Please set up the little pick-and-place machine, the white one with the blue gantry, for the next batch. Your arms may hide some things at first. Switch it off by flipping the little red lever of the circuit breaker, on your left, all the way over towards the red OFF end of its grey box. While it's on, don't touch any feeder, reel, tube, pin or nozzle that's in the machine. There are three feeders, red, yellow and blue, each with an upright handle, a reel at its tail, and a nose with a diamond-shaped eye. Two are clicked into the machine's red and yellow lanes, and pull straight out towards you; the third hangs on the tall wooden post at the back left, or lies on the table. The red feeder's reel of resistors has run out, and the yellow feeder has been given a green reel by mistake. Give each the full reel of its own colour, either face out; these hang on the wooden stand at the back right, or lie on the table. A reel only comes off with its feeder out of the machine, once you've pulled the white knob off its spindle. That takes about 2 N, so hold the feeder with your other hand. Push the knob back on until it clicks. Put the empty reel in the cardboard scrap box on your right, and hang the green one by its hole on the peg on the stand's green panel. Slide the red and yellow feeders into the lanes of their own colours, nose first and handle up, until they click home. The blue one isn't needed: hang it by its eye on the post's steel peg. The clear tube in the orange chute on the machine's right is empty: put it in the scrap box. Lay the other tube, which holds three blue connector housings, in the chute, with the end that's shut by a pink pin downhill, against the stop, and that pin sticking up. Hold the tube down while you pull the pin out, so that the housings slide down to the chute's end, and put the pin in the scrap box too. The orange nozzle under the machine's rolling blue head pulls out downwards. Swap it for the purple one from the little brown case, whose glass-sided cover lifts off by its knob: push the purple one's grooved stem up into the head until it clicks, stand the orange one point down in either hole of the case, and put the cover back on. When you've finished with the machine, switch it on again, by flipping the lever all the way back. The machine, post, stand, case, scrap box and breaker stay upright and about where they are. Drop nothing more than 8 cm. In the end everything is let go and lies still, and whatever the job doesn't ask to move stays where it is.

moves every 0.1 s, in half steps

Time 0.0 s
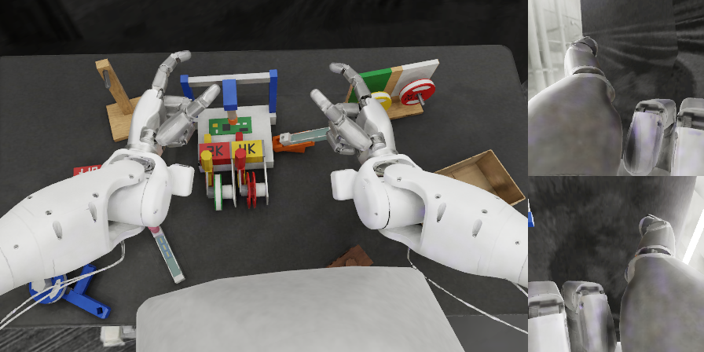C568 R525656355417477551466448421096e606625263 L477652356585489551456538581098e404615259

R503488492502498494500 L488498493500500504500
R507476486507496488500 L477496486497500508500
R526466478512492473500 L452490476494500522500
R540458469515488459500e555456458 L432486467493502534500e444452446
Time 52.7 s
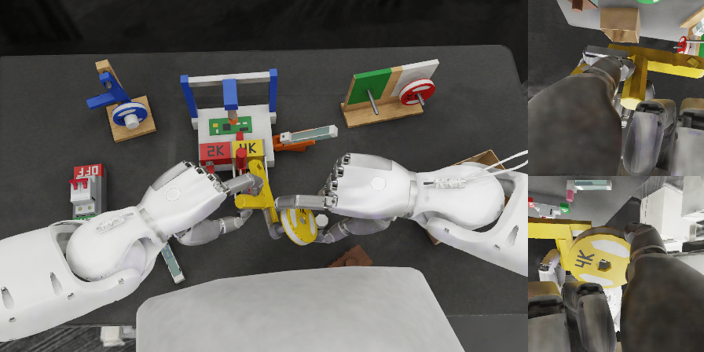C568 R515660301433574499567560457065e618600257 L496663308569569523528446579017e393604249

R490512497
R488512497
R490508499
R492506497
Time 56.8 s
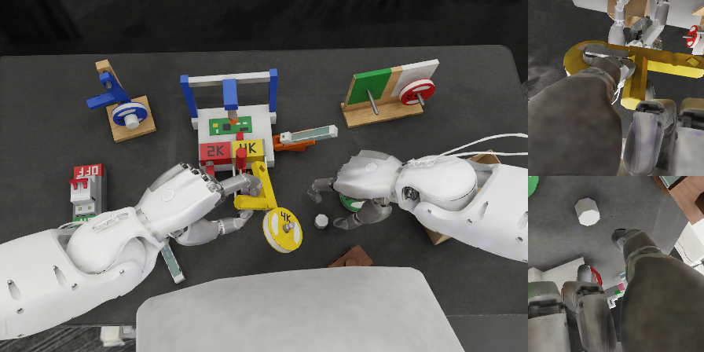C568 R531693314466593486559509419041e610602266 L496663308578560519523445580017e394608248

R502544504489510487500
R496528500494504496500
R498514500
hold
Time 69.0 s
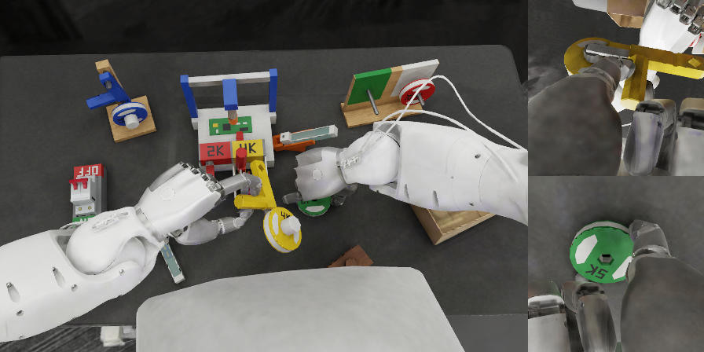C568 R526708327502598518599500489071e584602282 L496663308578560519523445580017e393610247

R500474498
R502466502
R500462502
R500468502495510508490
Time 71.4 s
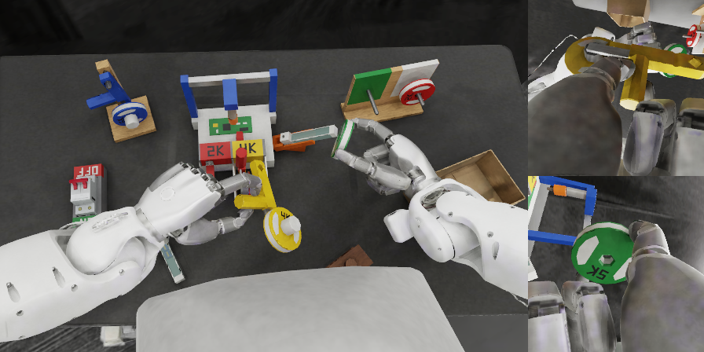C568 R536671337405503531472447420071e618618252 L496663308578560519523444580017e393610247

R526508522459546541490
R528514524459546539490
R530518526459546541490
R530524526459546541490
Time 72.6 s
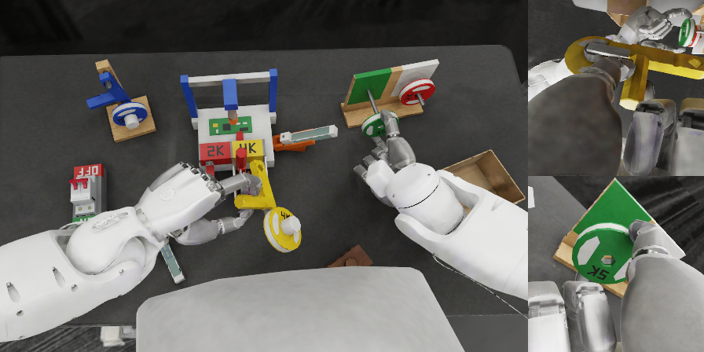C568 R555688353462507592498400506071e613631251 L496663308578560519523444580017e393610247

R509514515
R503506508
hold
hold
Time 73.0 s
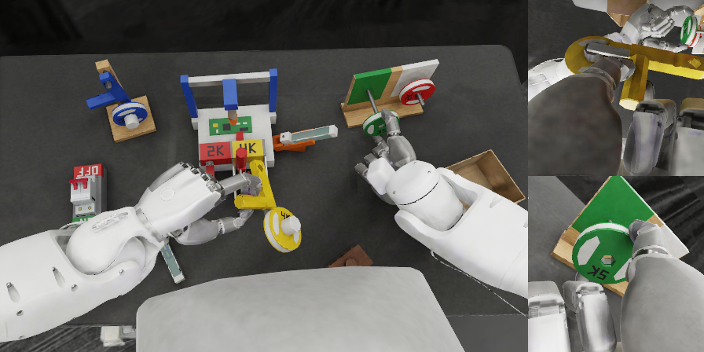C568 R556689354463507592498400507071e612632252 L496663308578560519523444580017e393610247

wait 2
R497496508500496502490
R495492514502492502490
R495496518
R494500520
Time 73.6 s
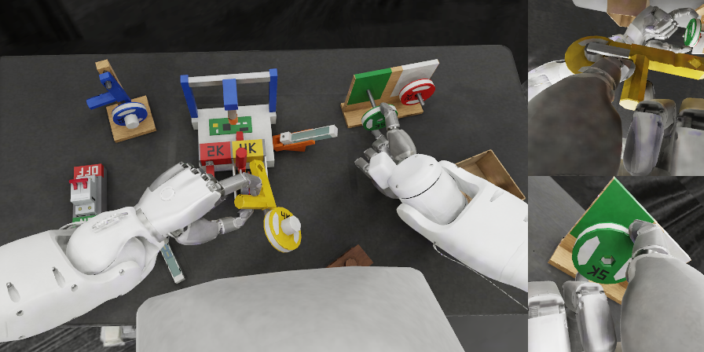C568 R555688357460506591499400506071e611631254 L496663308578560519523444580017e393610247

R495500518
R495502516
R497500508
hold
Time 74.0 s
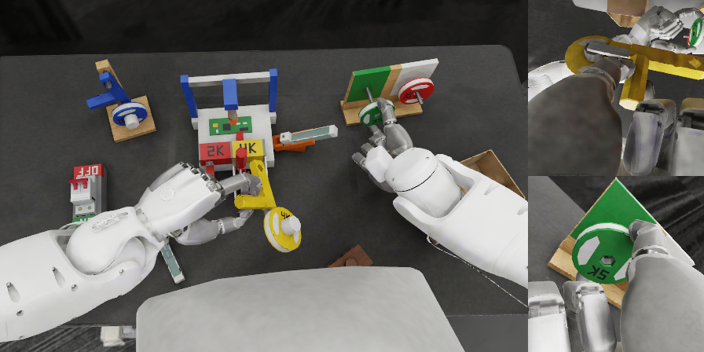C568 R554689359459506591499400506071e609631256 L496663308578560519523444580017e393610247

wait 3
R499500516
R496500530
R492500531
R492502529
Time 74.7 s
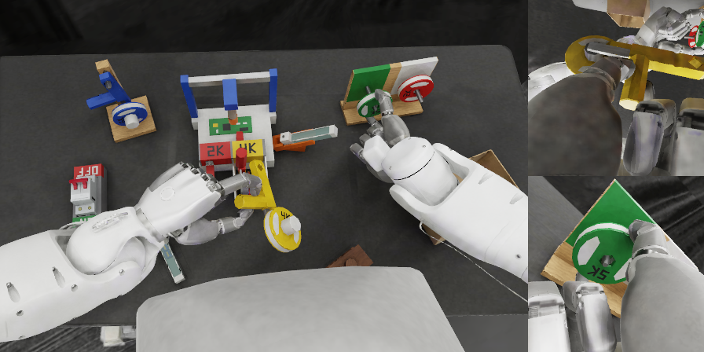C568 R553689365459506591499400506071e606632259 L496663308578560519523444580017e393610247

R495500516500500500519
R498500502500500500519
R500500500500500500511
hold
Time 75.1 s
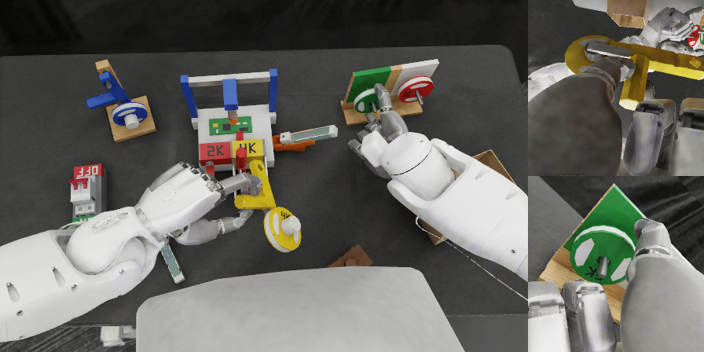C568 R553689366459506591499400506083e605632260 L496663308578560519523444580017e393610247

hold
hold
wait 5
R503500484 L504498500500504506490
R506498470 L510496499501508514490
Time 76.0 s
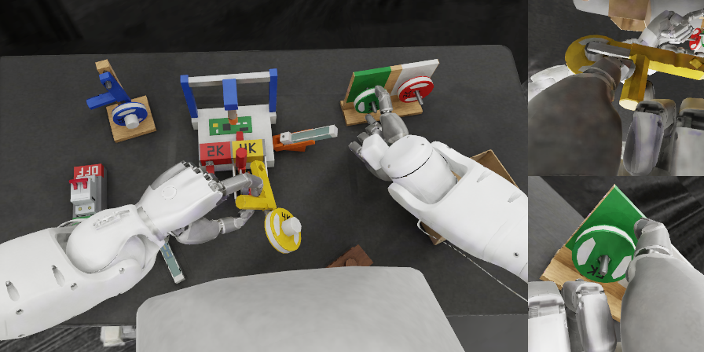C568 R553688364459505591499400506083e607632258 L497663308576563517527446579017e394609248

R511500461 L516490497500516524490
R512498453 L518488497499522534490
R507492464498494500500 L520486498501530544490
R502486478496488500500 L522486498500536552490
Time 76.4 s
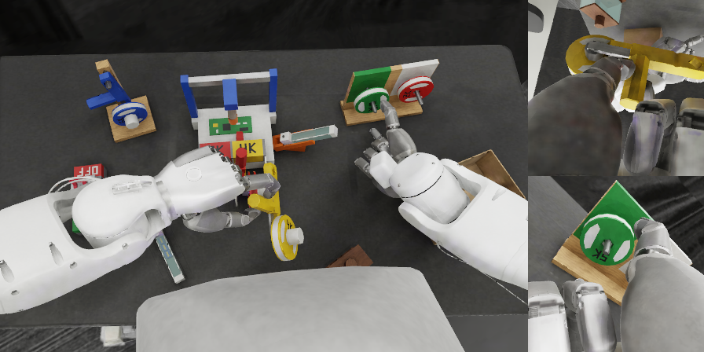C568 R554687356456506590499400507083e613629253 L501661307556583503556459572017e396603253

R486462475494476500496 L522482498500538554490
R472442468492462499500 L522484498498536554490
R458440445494446502473 L524484498500532548490
R446444424494436504475 L522486498501530542490
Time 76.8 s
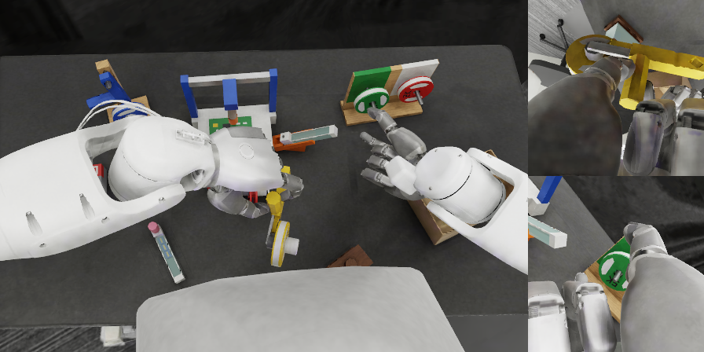C568 R546676346428510569497401511059e619620250 L505658306519598492584488554017e405595265

R441460405496430506474 L518490497499524534490
R438472395499428508482 L518490497500518526490
R441480405501436510494 L514494497499512518490
R444482418501444512500 L512494497499508512490
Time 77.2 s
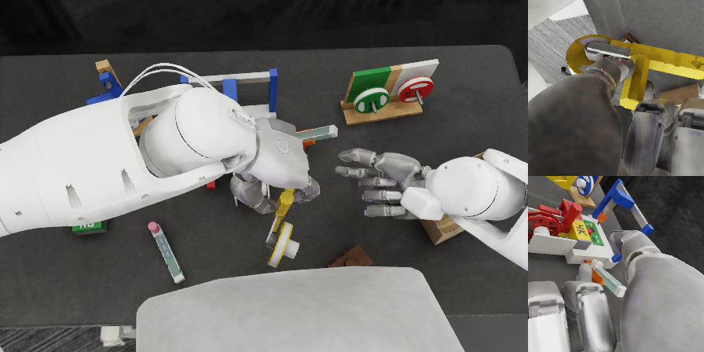C568 R532670325403505524498401510036e622615248 L508656306501600490590504543017e413591272

R449482438501456512500 L506498498500504506490
R453482458501466510500e488482529
R464488477500480504500e490476529
R474490494502494502500
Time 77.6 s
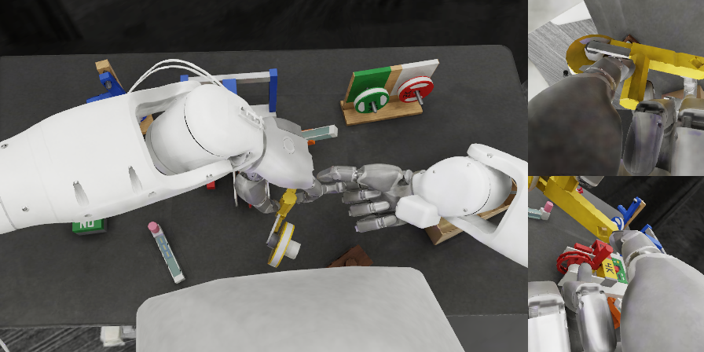C568 R524667317400499503501400509036e620613252 L509656306499600490591505542017e415590273

R486496497
hold
hold
hold
R492502501502498504500
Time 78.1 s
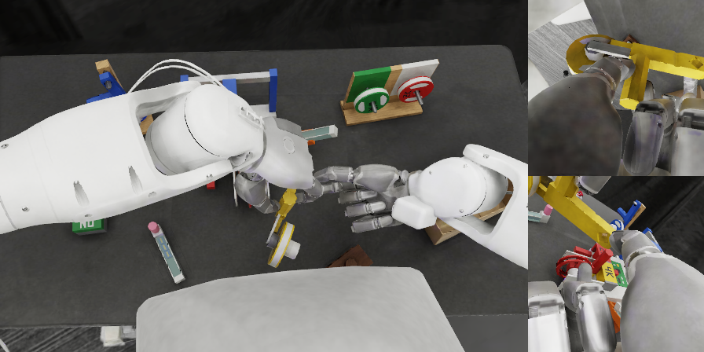C568 R522666317400498503502400509036e619613253 L509656306499600490591505542017e415590273

R484502505505494510500
R475500506509492513500
R471500506509492513500e480498529
R470498502505496508500e482488527
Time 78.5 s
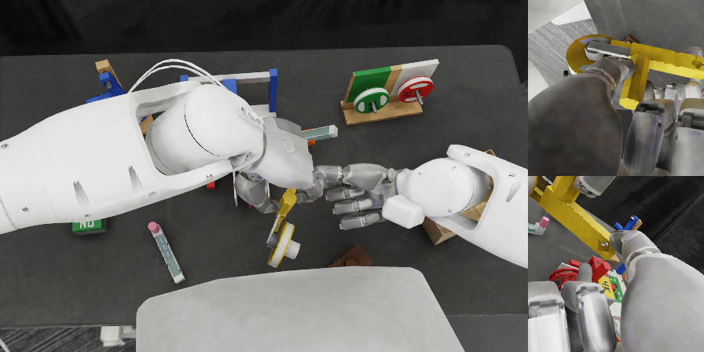C568 R517667318401489498511401504036e616614257 L509656306499600490591505542017e415590273

R470496500
R476496500
R480496498
R488498499500500500473
